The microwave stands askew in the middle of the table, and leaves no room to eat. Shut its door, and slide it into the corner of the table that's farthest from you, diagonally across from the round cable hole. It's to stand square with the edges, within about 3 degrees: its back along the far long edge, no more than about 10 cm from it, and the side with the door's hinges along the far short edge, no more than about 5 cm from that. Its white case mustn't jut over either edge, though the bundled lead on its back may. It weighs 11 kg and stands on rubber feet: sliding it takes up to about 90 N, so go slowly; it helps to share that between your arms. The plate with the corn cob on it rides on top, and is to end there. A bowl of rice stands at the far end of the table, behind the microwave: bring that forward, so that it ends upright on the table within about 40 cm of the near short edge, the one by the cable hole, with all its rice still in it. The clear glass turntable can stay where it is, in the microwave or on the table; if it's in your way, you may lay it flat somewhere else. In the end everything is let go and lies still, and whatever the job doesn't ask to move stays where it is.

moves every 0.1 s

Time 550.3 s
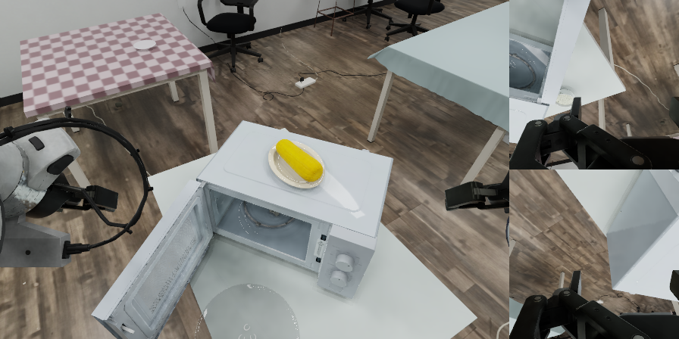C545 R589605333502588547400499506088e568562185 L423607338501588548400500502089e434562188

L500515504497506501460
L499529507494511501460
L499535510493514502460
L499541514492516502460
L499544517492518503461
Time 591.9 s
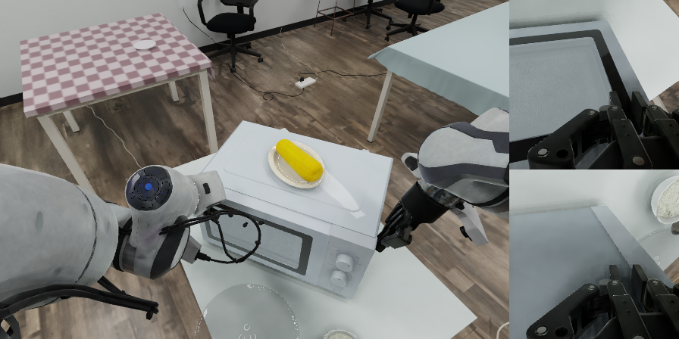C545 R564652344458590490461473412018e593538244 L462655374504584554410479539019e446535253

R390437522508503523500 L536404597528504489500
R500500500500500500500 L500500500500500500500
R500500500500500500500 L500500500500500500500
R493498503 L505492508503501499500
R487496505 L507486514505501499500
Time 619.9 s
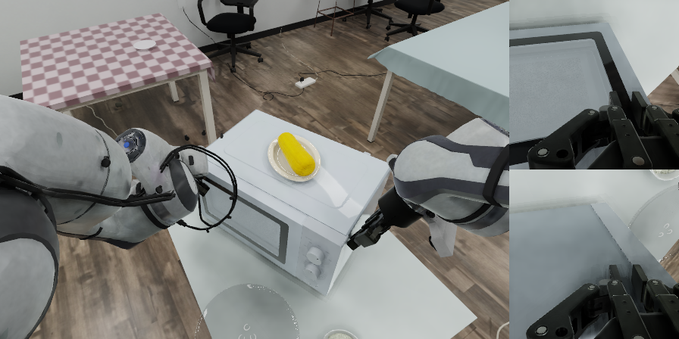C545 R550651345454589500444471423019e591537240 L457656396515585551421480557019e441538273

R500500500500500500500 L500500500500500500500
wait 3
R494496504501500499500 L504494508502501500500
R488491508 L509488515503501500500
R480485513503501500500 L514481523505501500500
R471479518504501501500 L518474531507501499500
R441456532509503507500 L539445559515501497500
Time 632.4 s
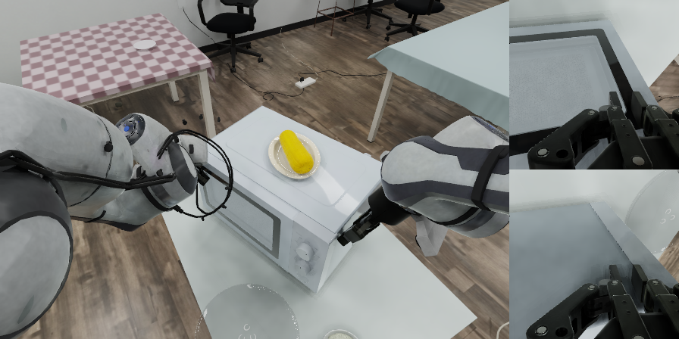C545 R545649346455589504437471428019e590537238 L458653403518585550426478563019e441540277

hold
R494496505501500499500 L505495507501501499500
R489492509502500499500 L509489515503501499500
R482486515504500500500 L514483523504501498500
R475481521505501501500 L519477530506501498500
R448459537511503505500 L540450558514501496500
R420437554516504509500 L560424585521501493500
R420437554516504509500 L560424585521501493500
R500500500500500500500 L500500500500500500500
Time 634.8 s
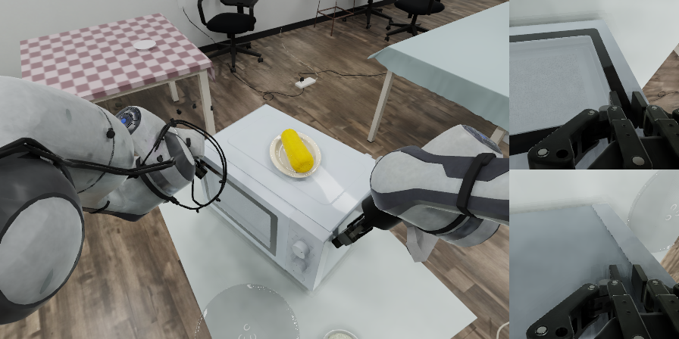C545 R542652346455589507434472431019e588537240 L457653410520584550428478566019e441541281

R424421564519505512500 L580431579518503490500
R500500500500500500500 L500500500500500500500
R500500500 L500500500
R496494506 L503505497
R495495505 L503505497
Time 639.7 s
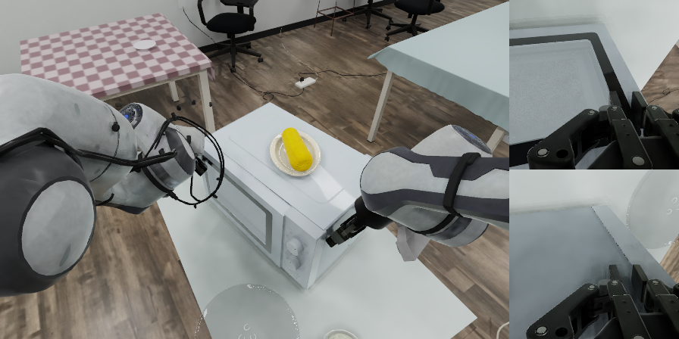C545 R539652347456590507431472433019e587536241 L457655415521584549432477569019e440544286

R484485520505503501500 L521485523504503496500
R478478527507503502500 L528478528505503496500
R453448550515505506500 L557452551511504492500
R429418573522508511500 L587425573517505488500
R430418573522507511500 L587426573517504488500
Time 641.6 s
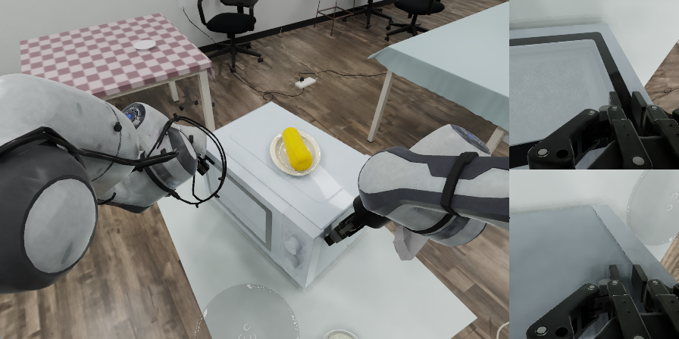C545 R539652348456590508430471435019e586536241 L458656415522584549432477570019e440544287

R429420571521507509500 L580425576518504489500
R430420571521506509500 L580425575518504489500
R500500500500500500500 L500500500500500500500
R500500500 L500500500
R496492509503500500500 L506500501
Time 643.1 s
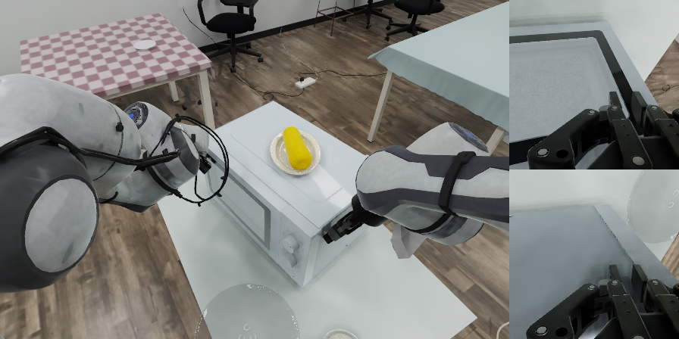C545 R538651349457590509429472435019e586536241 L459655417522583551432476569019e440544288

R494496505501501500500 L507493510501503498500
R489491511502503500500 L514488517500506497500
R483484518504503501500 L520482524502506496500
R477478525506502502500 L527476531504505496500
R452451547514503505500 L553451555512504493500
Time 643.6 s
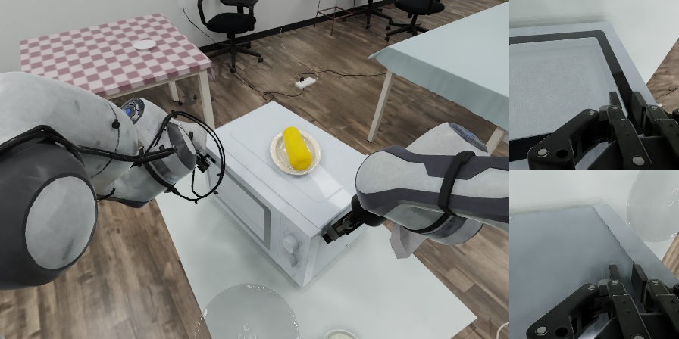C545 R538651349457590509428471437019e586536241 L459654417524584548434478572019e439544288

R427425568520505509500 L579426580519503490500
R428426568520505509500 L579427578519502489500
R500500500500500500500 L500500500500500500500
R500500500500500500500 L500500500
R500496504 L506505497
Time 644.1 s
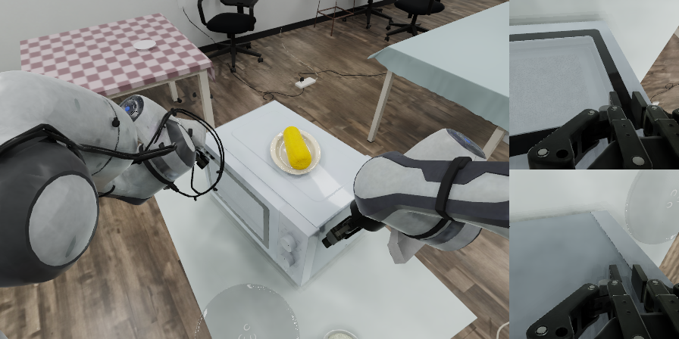C545 R537653347457590509427471439019e586536241 L458653419523584550434476571019e439545288

R498492508 L507504497
R499495504 L505505496
R500497502 L505505496
R501499501 L505505496
R501499501 L505505496
R497494507501500500500 L512500503500503499500
R492489513502501499500 L519495509500506498500
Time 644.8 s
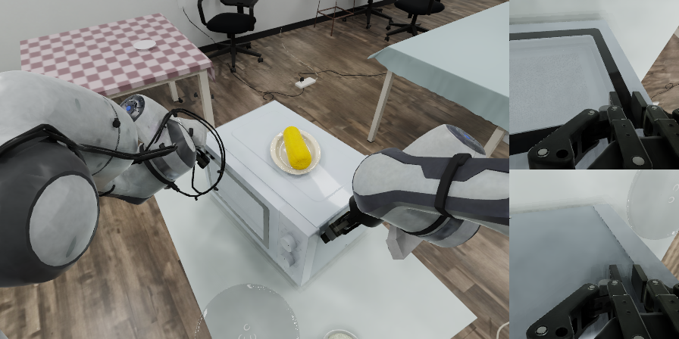C545 R537651349457590510427471438019e586536241 L459653419523584550434476571019e439545289

R486482520504502500500 L526489516501506497500
R480476527506502501500 L533484522503506496500
R456448550513504505500 L561460544509506492500
R433421573520506508500 L590437566515506488500
R500500500500500500500 L500500500500500500500
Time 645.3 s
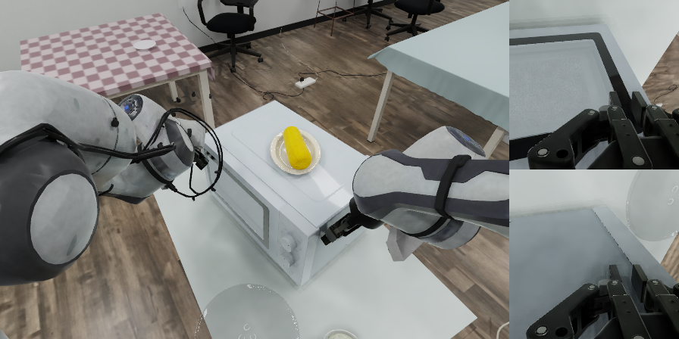C545 R537652348457590509426471439019e586536241 L458654419524585548435477572019e439545289

R500500500 L500500500500500500500
R499498502 L502497502
L498499500
L495501500
L495501500
R495495505 L501496506501502499500
R490490512502501499500 L508491513501504498500
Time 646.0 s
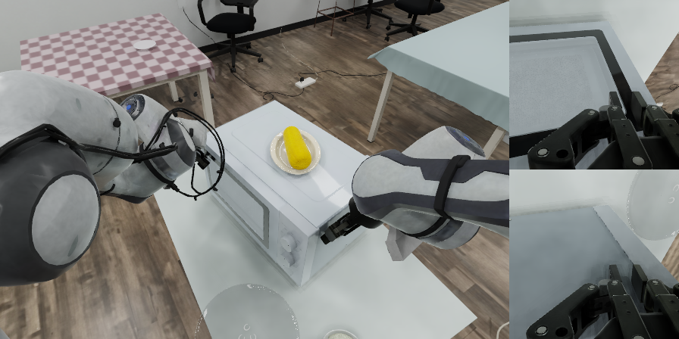C545 R537652349457590510426471439019e586536241 L459654419524584548435478572019e440545289

R484483519504501500500 L515485520503504497500
R480477526506502501500 L521479527505504497500
R456449549513504505500 L549455550512503493500
R432421571520506509500 L577432573518503489500
R432421571520506509500 L576432572518503489500
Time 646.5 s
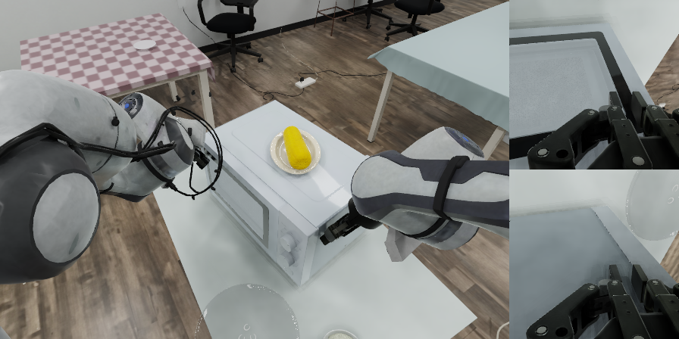C545 R536652349457590510426471439018e586536241 L459654419525585547436478573019e439545289

R500500500500500500500 L500500500500500500500
R500500500500500500500 L500500500
R503501499 L504506495
R503501499 L504505495
R503501499 L504504495
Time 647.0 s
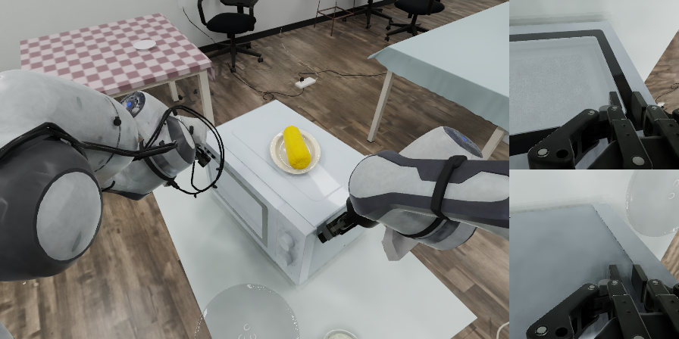C545 R535651349456589511426472439019e586536241 L459654421525585547435478573019e439545290

R503501499 L504503496
R503501499 L503502496
R503501499 L503502496
R503501499 L503501497
R502501499 L502500498
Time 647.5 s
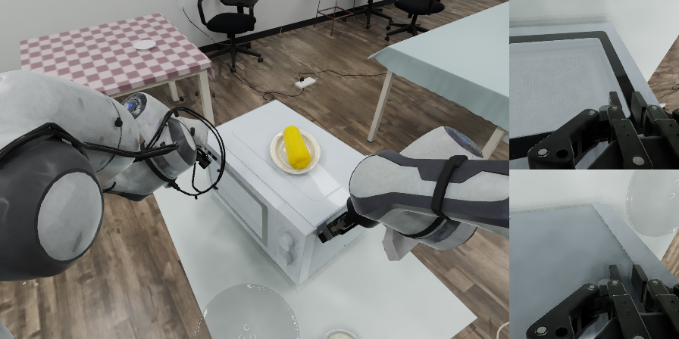C545 R535651349456589511426471440019e586536241 L460654420525585547435478573019e440546290

R502501499 L501499498
R501501499 L501499499
R501501499 L501499499
R496496505501500499500 L507493506502503499500
R491491511 L514488513504505498500
R485484518503501499500 L520482520505505497500
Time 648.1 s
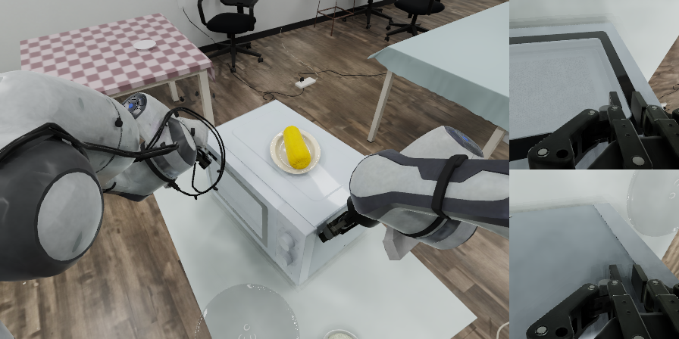C545 R536651350456589512426472439019e586536241 L460655420525585547436478574019e440546290

R480477525505502500500 L527476527507505496500
R456450548512504504500 L553451551513503492500
R433422571519506507500 L580427575519502487500
R433422571519506507500 L579427575519502487500
R500500500500500500500 L500500500500500500500
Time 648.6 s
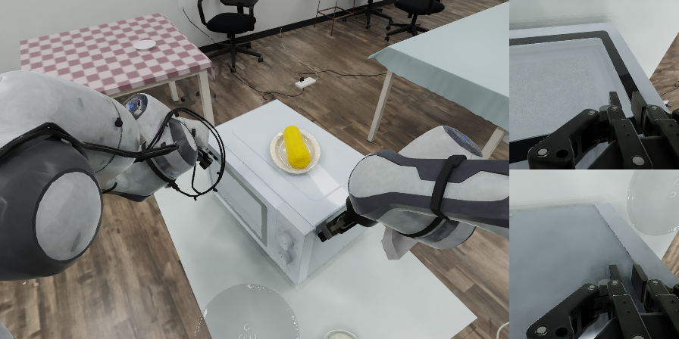C545 R535651350457589512426472439019e585536241 L461654420525584547438476575019e439546290

R500500500 L500500500
L504504498
L504504498
L504503498
L503502500
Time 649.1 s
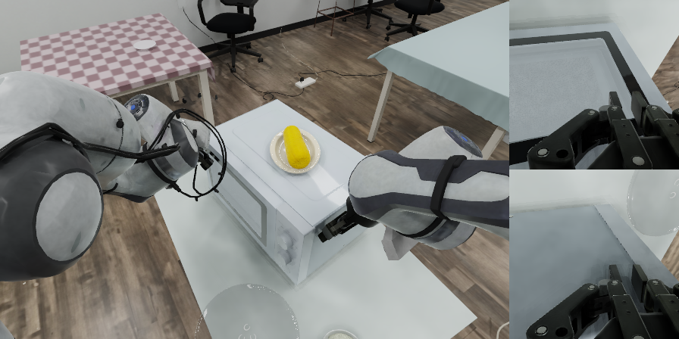C545 R535651350457589512426472439019e585536241 L461655419525585547438477575019e439546290

L502501501
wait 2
R499502497500501499500 L492504508500502499500
R498506492499502498500 L482508514499504498500
R493503499500502498500 L489505520500504498500
R489500506501503498500 L496501525501504497500
R488496511502503499500 L502496525502503497500
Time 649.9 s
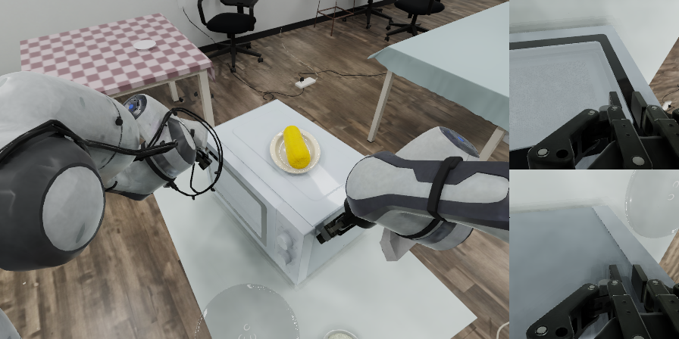C545 R534651349457590511426472439019e585536242 L460657422526585546439478576019e439547292

R488493515503504499500 L509491523503503497500
R500500500500500500500 L500500500500500500500
L500500500
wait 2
R496495507501502500500 L507494507501501499500
R491490513502504499500 L513489514503502497500
R486483521504504500500 L520483521504502496500
R480476529506505501500 L527476528506502495500
R459447554514507505500 L555449552513502491500
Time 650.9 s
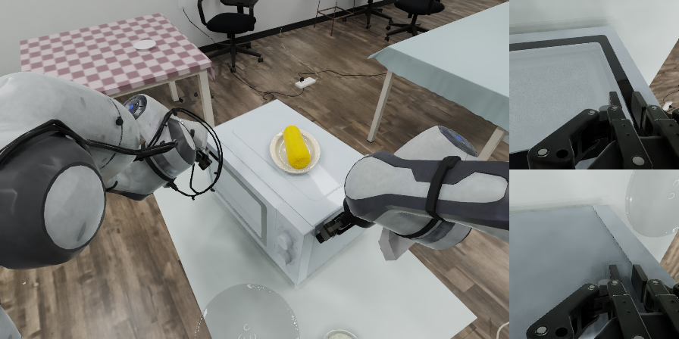C545 R534651349457590511426472439019e585536242 L460657422526585546439478576019e438547293

R437419579521509508500 L583422576519502487500
R438419579522509508500 L583422575519502487500
R500500500500500500500 L500500500500500500500
R500500500500500500500 L500500500
R498494509503501500500 L504496505
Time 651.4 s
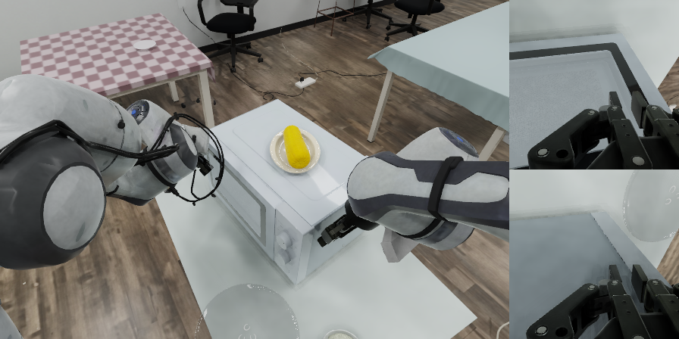C545 R535652348457590509426471439019e585536242 L461660419526586544440479577019e439547293

R497494508503501500500 L504492509
R497497505 L499495506
R497499503 L498496506
R497500502 L498496506
R497500502 L498496506
R496503498501503499500 L488491513502501499500
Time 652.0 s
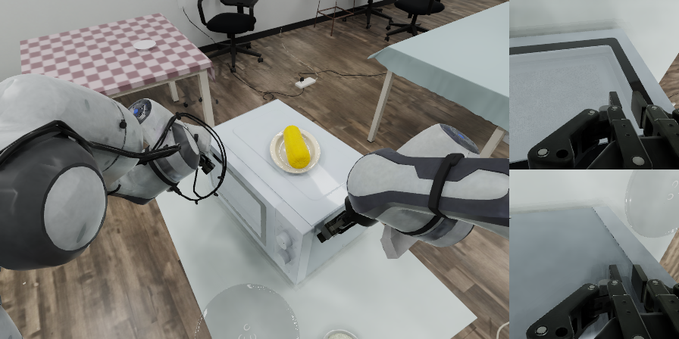C545 R535651349457590510426472439019e585536242 L462660420526586544440479577019e439547293

R495507494501504498500 L478486520502502498500
R492505500501505498500 L485484526503502498500
R489502507501505499500 L495484528503502498500
R489496511502504500500 L503488525503503498500
R488492515503504501500 L509488524503503498500
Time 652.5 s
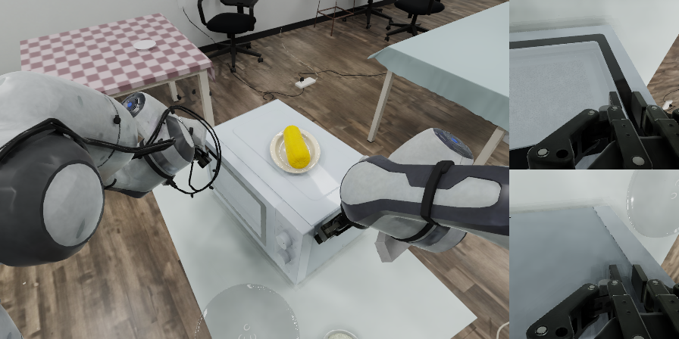C545 R533652349459590512425474440019e584536242 L459657423527585546439478576019e438548293

R483484524505505502500 L517482530505503497500
R478476532507505503500 L525476536507503495500
R457445560516508507500 L557450556512503491500
R437413587524511510500 L589424577518503486500
R500500500500500500500 L500500500500500500500
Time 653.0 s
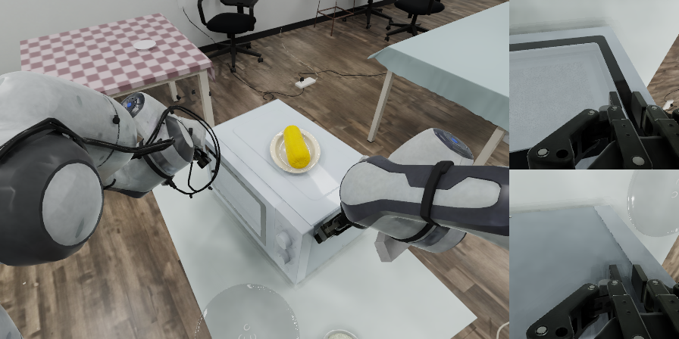C545 R533653348459590511425473440019e584536242 L459658422527585545440478577019e438548294

R500500500 L500500500
R500497505 L500494505
R500499503 L495495505
L490498502
L490498502
L490498502
R498499504501502501500 L494496506502500499500
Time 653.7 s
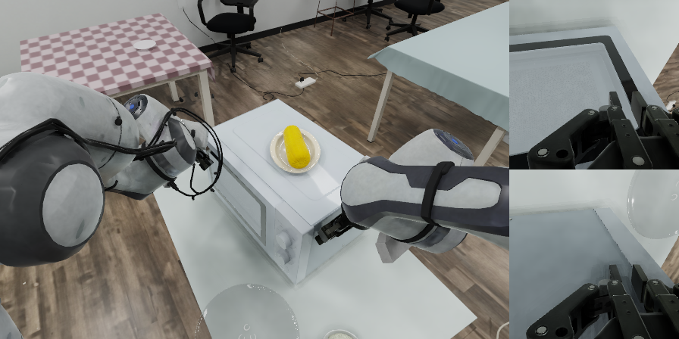C545 R534653349459590512425474440019e584536242 L460658422527585545440478577019e438548294

R494496509501503501500 L497493510503501498500
R492493511501504501500 L500490513503501498500
R491491512501503501500 L503488516504501497500
R485484520503504502500 L510482522506501497500
R480476528506505503500 L517475529507501496500
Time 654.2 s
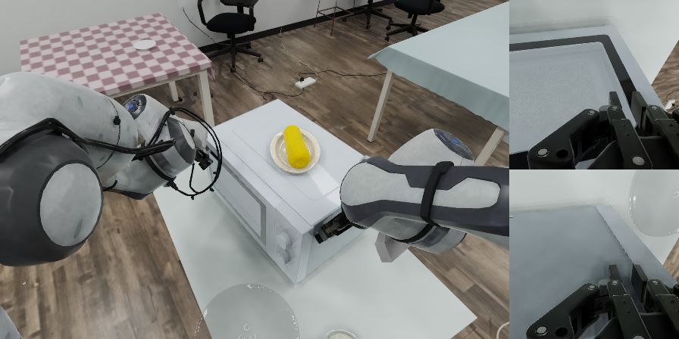C545 R534652350459590513424474440019e584536242 L460658422527585545440478577019e437548294

R459445555514507507500 L545448553514500491500
R438415581522509511500 L572420578520500487500
R500500500500500500500 L500500500500500500500
L500500500
R500497505 L500495504
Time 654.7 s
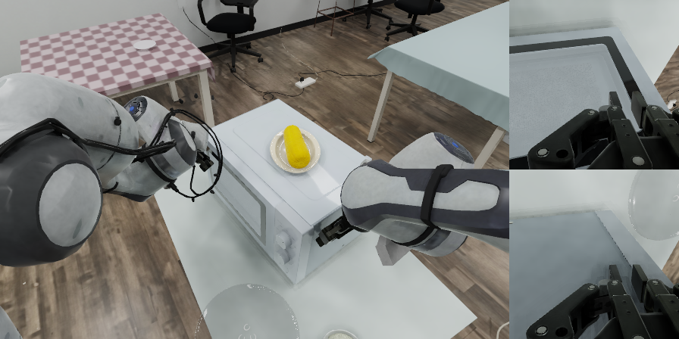C545 R534654349459590512424474440019e584536242 L461658421527585545441478577019e437548294

R500498503 L497497503
L495497503
L495497503
L495497503
R499499496499501500500 L486495509
R498499493498502500500 L476492514500500499500
R494496500499502501500 L484490519501501499500
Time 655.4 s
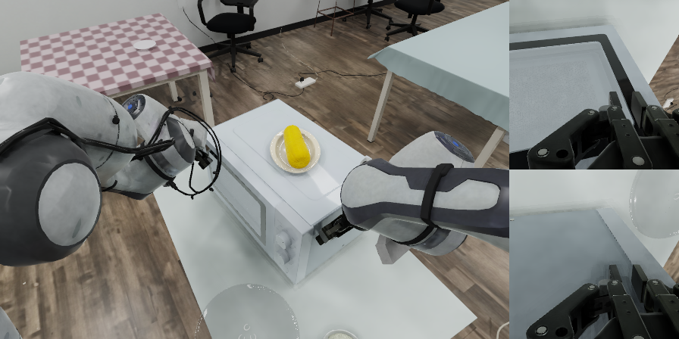C545 R534653349459590513424474440019e584536242 L459656423527584546440478576019e437548294

R489493507 L495491521501501498500
R488490510500503501500 L504494519
R487489513501503501500 L509496516501503499500
R484482520503504502500 L518489521503502498500
R479474529506505503500 L525482527504502496500
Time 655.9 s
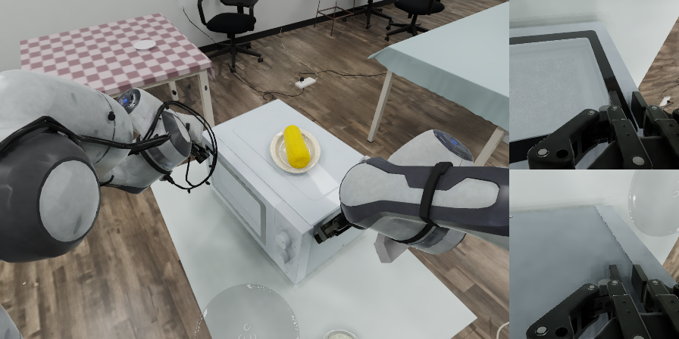C545 R533653350459590513424474440019e585536242 L458655426527584547439477576019e436548294

R459443557514507507500 L555454550511502492500
R439411584523510510500 L585426573517502487500
R500500500500500500500 L500500500500500500500
R500500500500500500500 L500500500
R502504496497499500500 L499502498
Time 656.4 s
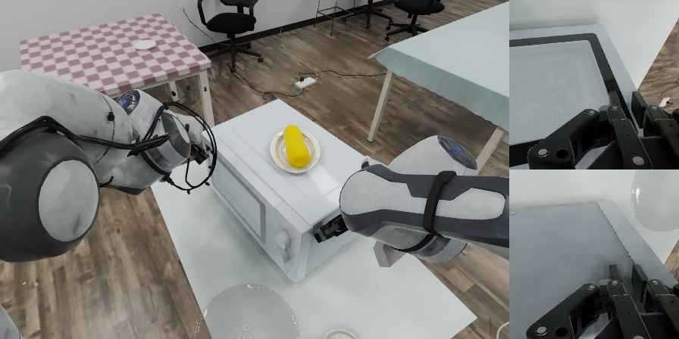C545 R533652350459589517423476441019e585536240 L457655426527584547439477576019e436548294

R501505497496498500500 L499499500
R501504498497499500500 L498500500
L497500500
L497500500
R499498499 L497500500
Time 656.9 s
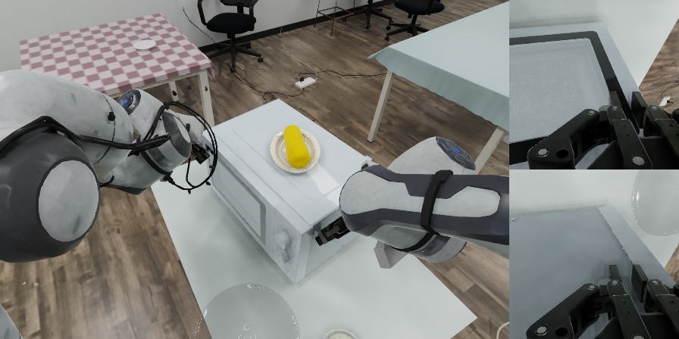C545 R534654349459590516423475441019e585536241 L458655426528584547439477576019e436548294

R499498499 L497500500
R499498500 L497500500
L497500500
L497500500
L497500500
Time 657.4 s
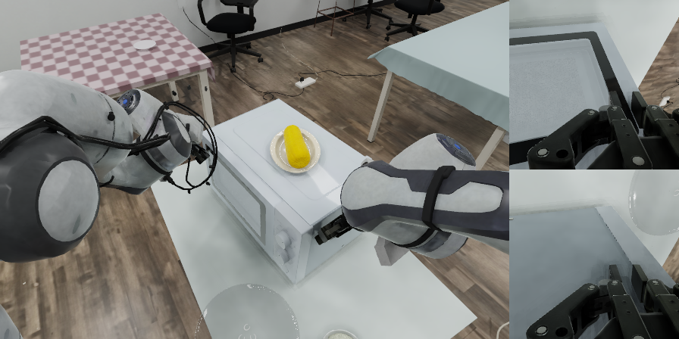C545 R534653349458590514423474441019e585536241 L458655426527584547439477576019e436548294

L497500500
hold
hold
hold
R495497504 L506498503500502499500
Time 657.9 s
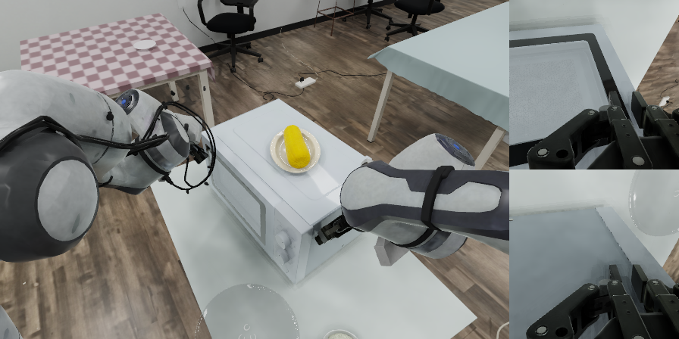C545 R534653349459590514423474441019e585536242 L457655426527584547439477576019e436548294

R491494507499501500500 L511495508500503499500
R489492510 L514493510500503498500
R490491512500502500500 L516492512500502498500
R485483521503503501500 L522489516502502497500
R480475529507504502500 L529482522504502496500
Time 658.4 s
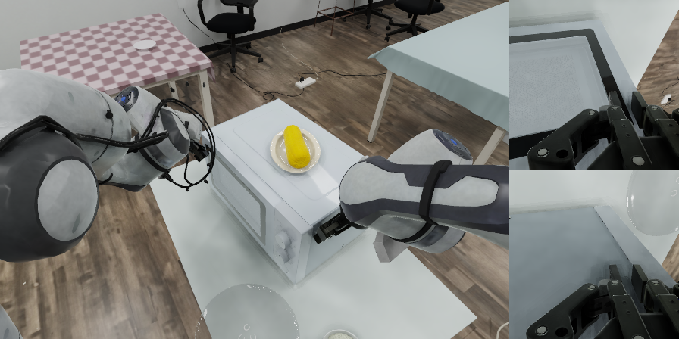C545 R533652350458590513424473441019e584536243 L458653427528584547441477577019e436548294

R460443557515507505500 L560456544510502491500
R441412585523509509500 L591430565516502486500
R500500500500500500500 L500500500500500500500
R500500500 L500500500
R499496506503501500500 L504497502
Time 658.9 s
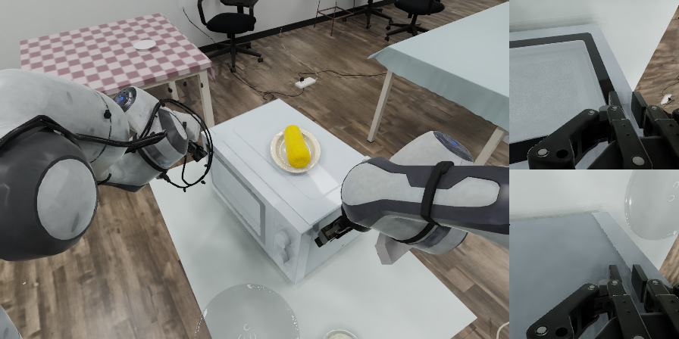C545 R533653348458590511424472441019e585536243 L456654427528584547441476577019e436548294

R499498504 L505498501
L505499501
L505499500
L505499500
R496499505502502500500 L512501503499501499500
R492497509503504499500 L519503506498502498500
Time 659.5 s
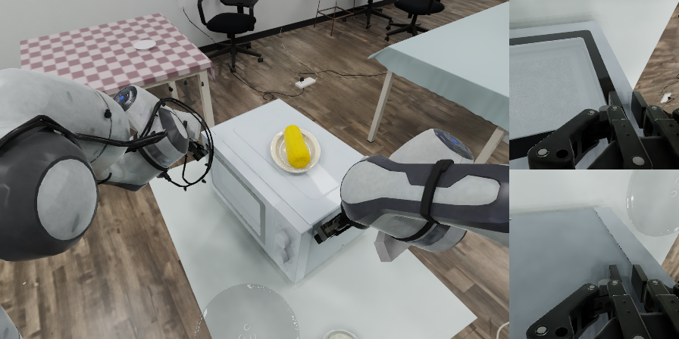C545 R533653350458590512424473441019e585536243 L457653427528583547442476577019e436548294

R490494511503504500500 L520500509498501498500
R489492512503504500500 L519498511499501497500
R484483521505504501500 L527492517501501497500
R479476530508505502500 L535486523503501496500
R460444558516508506500 L567460544509501491500
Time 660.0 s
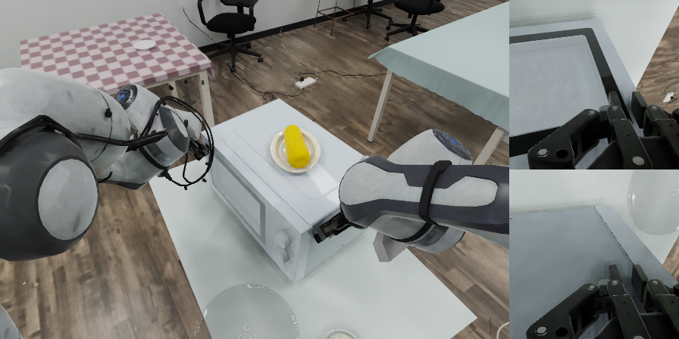C545 R533653350458590513424473441019e585536243 L458653428529584547442477578019e436548295

R440412586525510509500 L599434565515501486500
R440412586525510509500 L598434564515501486500
R500500500500500500500 L500500500500500500500
R500500500500500500500 L500500500
R503503497 L499505496
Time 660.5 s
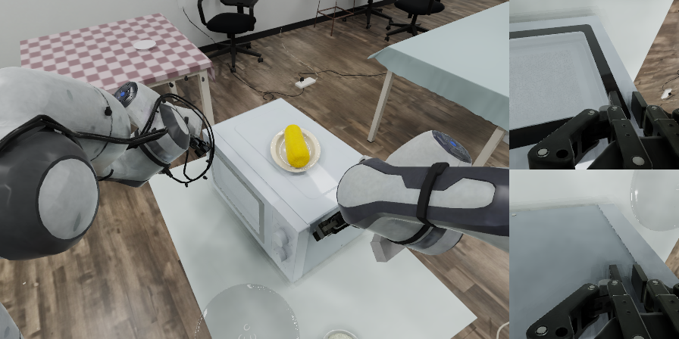C545 R533652351459590516422475442019e584536243 L458651429529583548442475578019e436549295

R503503497 L499504496
R503503497 L499504496
R502502497 L499504496
R502501497 L499504496
R502501498 L499504496
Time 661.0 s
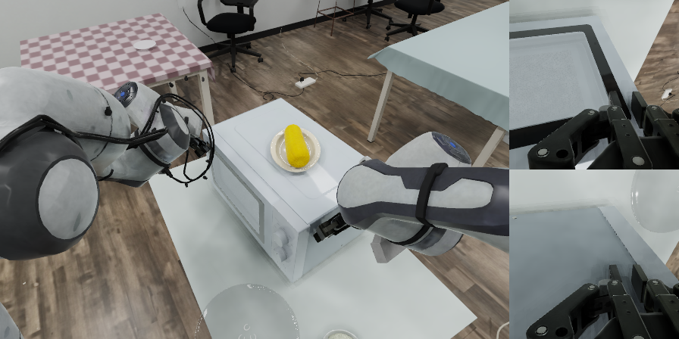C545 R533653351459590515422474442019e584536243 L458651429530583548442475578019e436549295

R501500498 L499504496
L498503497
L498502498
L498501499
hold
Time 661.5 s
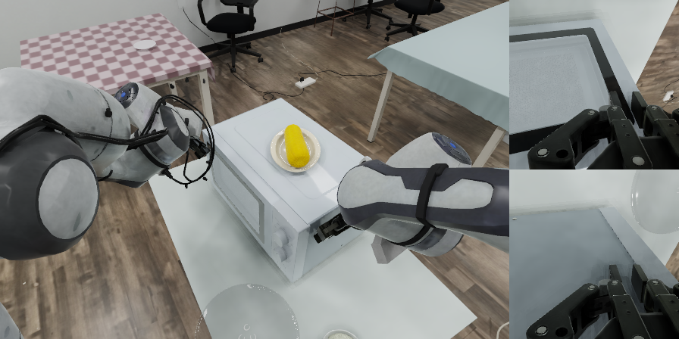C545 R533653351459590515422474442019e584536243 L458652429529583547442476578019e436549295

hold
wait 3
R495495503500501500500 L505497503500501499500
R489491506499502500500 L510494507499502499500
R487488509500503501500 L513492510500502498500
R486486512500503501500 L515489514
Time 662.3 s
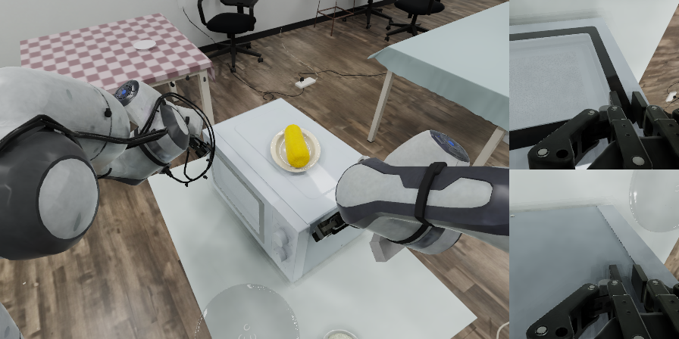C545 R532653351459590515423474442019e584536243 L459652428530584546443477579019e436549295

R484481520503504502500 L520485519503501497500
R479473529505504502500 L528480525505501496500
R459441557514507506500 L559456545511501491500
R440409585523509510500 L591431566517501486500
R440409585523509510500 L590431566517501486500
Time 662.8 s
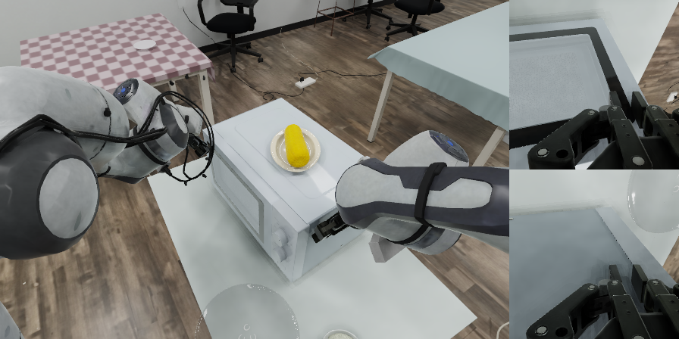C545 R532653351459590515422474443019e584536243 L459651429530584545443478579019e436549295

R500500500500500500500 L500500500500500500500
R500500500500500500500 L500500500
R502502499 L502507495
R502502499 L503505497
R502501500 L503503498
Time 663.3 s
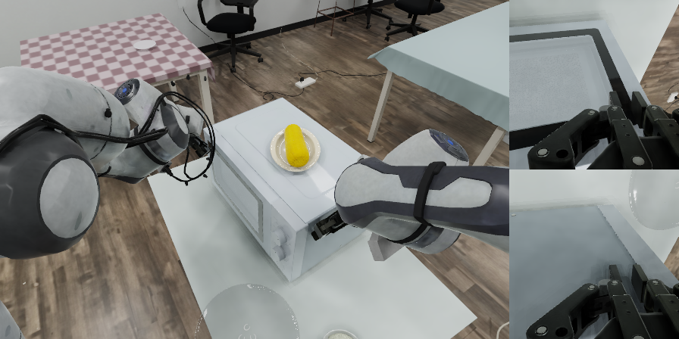C545 R532652351459590515422474443019e584536243 L459652429530584545443478579019e436549295

L503501500
L503500500
L503499501
L503499501
L503499501
L503499501
L502499501
L501500501
